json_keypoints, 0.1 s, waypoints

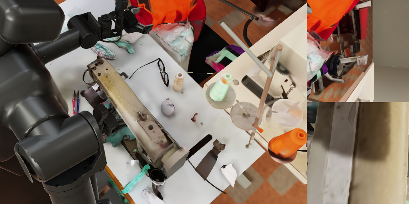R 244 -53 79, 94 1 -35, 1 -100 0, 53. L 569 225 150, 95 -16 -26, -16 -99 3, 107. Camera 48 -454 1085, 27 33 -90, 78 -63 0
{"right": {"points": [131.4, -53.3, 120.9, 243.7, -16.3, 79.3, 244.2, -88.8, 79.4]}, "left": {"points": [455.1, 243.9, 181.8, 559.5, 162.6, 151.9, 579.1, 287.6, 148.3]}}

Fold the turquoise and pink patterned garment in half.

{"right": {"points": [132.1, -52.9, 122.4, 244.5, -21.3, 81.2, 244.9, -82.9, 80.9]}}
